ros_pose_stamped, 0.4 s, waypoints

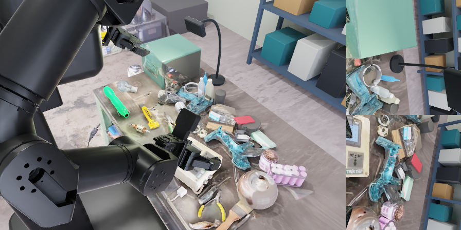R 235 -253 160, 78 18 -60, 26 -96 5, 95. L 333 275 232, 81 -15 -57, -16 -99 2, 95. Camera -154 -650 824, 40 61 -68, 84 -55 1
right_pose: {position: {x: 0.2352, y: -0.2530, z: 0.1599}, orientation: {x: -0.885, y: -0.127, z: -0.446, w: 0.037}}
right_gripper: {position: 0.0946}
left_pose: {position: {x: 0.3329, y: 0.2746, z: 0.2320}, orientation: {x: 0.883, y: -0.068, z: 0.462, w: 0.048}}
left_gripper: {position: 0.0946}

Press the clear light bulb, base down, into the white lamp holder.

right_pose: {position: {x: 0.1982, y: -0.2744, z: 0.1491}, orientation: {x: -0.881, y: -0.200, z: -0.426, w: 0.043}}
left_pose: {position: {x: 0.2775, y: 0.3228, z: 0.1811}, orientation: {x: 0.888, y: -0.134, z: 0.438, w: 0.038}}
